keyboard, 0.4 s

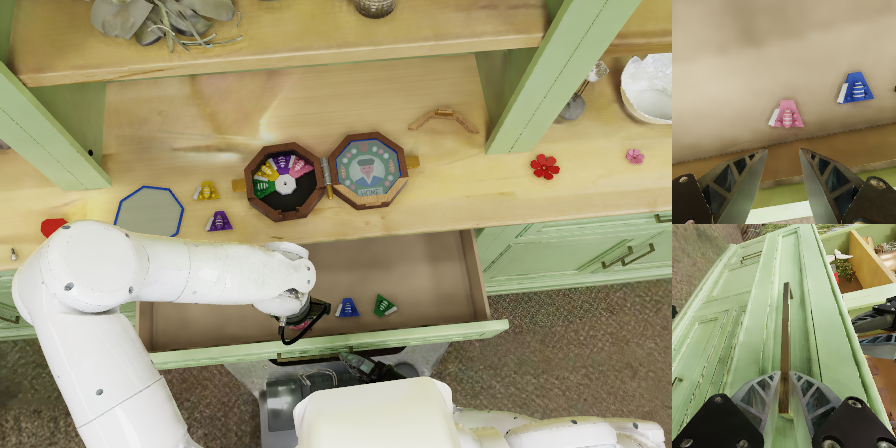R 22 1168 130, -81 19 55, -3 -96 29, 9. L -83 1091 199, 0 100 0, 99 0 -11, 27. Camera 1233, 0 94 34, 100 0 0

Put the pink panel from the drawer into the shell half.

R> x9 L> a1 f34 s2
